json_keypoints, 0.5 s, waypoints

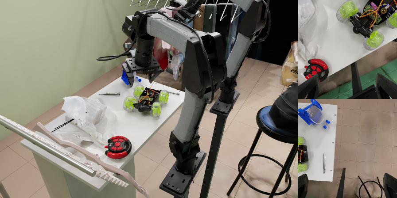R 280 -273 299, 46 1 -89, 2 -100 0, 98. L 245 122 214, 19 -8 -98, -56 -83 -4, 76. Camera -177 752 670, 43 -70 -58, -85 -52 0
{"right": {"points": [224.4, -275.1, 404.9, 278.9, -214.3, 299.0, 281.4, -332.5, 298.4]}, "left": {"points": [222.0, 131.9, 331.3, 218.2, 82.2, 212.1, 271.6, 161.7, 215.7]}}

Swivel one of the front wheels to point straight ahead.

{"left": {"points": [231.0, 34.5, 234.7, 191.3, 11.6, 114.8, 268.7, 59.3, 114.6]}}
